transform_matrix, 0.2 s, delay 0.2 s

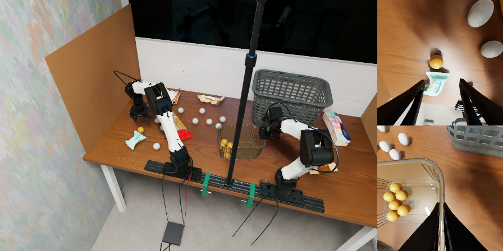R 282 -136 122, 47 25 -85, 27 -95 -13, 7. L 250 572 104, -2 3 -100, 15 -99 -3, 60. Camera -691 41 1022, 71 18 -68, 25 -97 0
right matrix: 0.839 0.272 0.471 0.282 0.169 -0.953 0.251 -0.136 0.517 -0.131 -0.846 0.122; gripper: 0.007
left matrix: 0.988 0.151 -0.017 0.250 0.152 -0.988 0.026 0.572 -0.013 -0.028 -1.000 0.104; gripper: 0.060

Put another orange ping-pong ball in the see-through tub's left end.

right matrix: 0.847 0.271 0.457 0.280 0.173 -0.954 0.245 -0.137 0.502 -0.129 -0.855 0.119; gripper: 0.000
left matrix: 0.987 0.160 -0.013 0.251 0.160 -0.987 -0.010 0.581 -0.014 0.008 -1.000 0.083
